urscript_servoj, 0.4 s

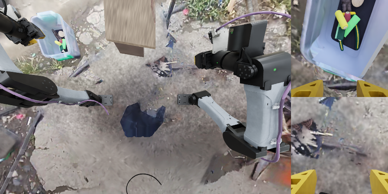R joints 14 59 73 -79 0 0, 200 -261 244, 41 10 -91, 24 -97 1, 52. L joints 30 99 100 -80 -3 -2, 301 490 213, 15 15 -98, 53 -85 -5, 29. Camera 47 -6 725, -4 0 -100, -1 -100 0
servoj([0.2489, 1.0262, 1.2680, -1.3792, 0.0073, -0.0024]) # right
rq_move(111) # right
servoj([0.5157, 1.7236, 1.7452, -1.3923, -0.0530, -0.0347]) # left
rq_move(175) # left

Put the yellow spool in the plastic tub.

rq_move(110) # right
servoj([0.5190, 1.7141, 1.7468, -1.4057, -0.0406, -0.0264]) # left
